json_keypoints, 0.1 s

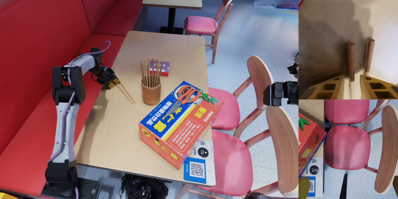R 275 -353 319, 47 0 -88, 2 -100 1, 94. L 565 313 17, 31 -41 -86, 59 -63 51, 18. Camera -122 -4 725, 64 11 -76, 16 -99 0
{"right": {"points": [218.0, -352.9, 425.1, 273.8, -296.2, 318.7, 275.9, -410.5, 320.2]}, "left": {"points": [527.4, 362.1, 119.7, 576.0, 301.0, 26.6, 553.6, 324.8, 7.0]}}

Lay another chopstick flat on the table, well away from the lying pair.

{"right": {"points": [218.0, -352.9, 425.1, 273.8, -296.1, 318.6, 275.9, -410.5, 320.2]}, "left": {"points": [499.1, 350.0, 166.4, 550.4, 290.7, 73.4, 529.8, 317.4, 53.3]}}
